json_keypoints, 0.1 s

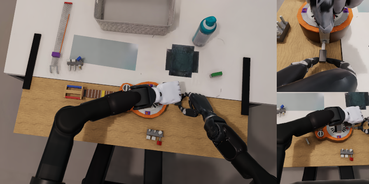R 479 -185 27, -7 72 -69, 100 8 -3, 14, tips -16 97 166, -15 138 176, -33 104 137, -39 104 115, -53 104 115. L 476 -130 81, -23 2 -97, 21 -98 -7, 16, tips 41 111 146, 41 157 144, 50 116 106, 63 116 91, 86 113 82. Camera 297 -33 1038, 20 3 -98, 14 -99 0
{"right": {"points": [487.5, -271.0, 110.0, 461.7, -186.3, 27.2, 495.9, -183.7, 26.2], "thumb": [-16.0, 97.3, 166.5], "index": [-15.3, 138.3, 176.2], "middle": [-33.4, 104.2, 136.6], "ring": [-38.9, 104.4, 115.4], "little": [-53.4, 104.1, 114.8]}, "left": {"points": [503.9, -132.0, 197.5, 479.7, -147.1, 79.6, 472.2, -112.5, 82.0], "thumb": [41.5, 111.3, 146.4], "index": [40.7, 156.8, 144.4], "middle": [50.0, 116.5, 106.4], "ring": [62.6, 115.8, 91.1], "little": [85.6, 113.3, 82.1]}}

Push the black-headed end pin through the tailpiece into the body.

{"right": {"points": [487.7, -272.5, 109.5, 469.6, -188.0, 25.6, 489.6, -186.6, 25.1]}, "left": {"points": [503.9, -132.0, 197.5, 478.0, -139.6, 80.1, 473.8, -120.1, 81.5], "thumb": [41.5, 110.9, 146.6], "little": [85.5, 113.3, 82.0]}}
